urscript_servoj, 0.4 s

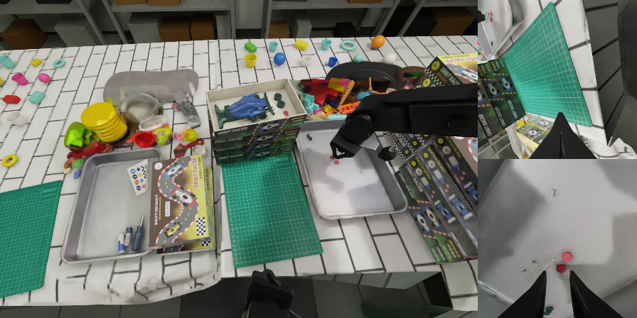R joints -71 41 114 -79 104 -3 -52, 546 -263 35, 1 -1 -100, -76 65 -1, 25. L joints -19 -12 -63 125 -56 -45 -68, 233 -27 84, 64 -18 -74, -71 21 -67, 0. Torso joints 11. Base. Camera 218 24 567, 50 1 -86, 0 -100 -1
servoj([-1.2369, 0.7197, 1.9916, -1.3849, 1.8068, -0.0573, -0.9030]) # right
rq_move(190) # right
servoj([-0.3311, -0.2043, -1.0927, 2.1903, -0.9805, -0.7927, -1.1926]) # left
rq_move(255) # left
set_torso([0.011])
set_base([0.000, 0.000, 0.0000])

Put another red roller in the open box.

servoj([-1.1805, 0.7403, 1.9083, -1.4643, 1.6420, 0.3064, -0.9283]) # right
rq_move(181) # right
set_base([0.000, 0.000, 0.0002])
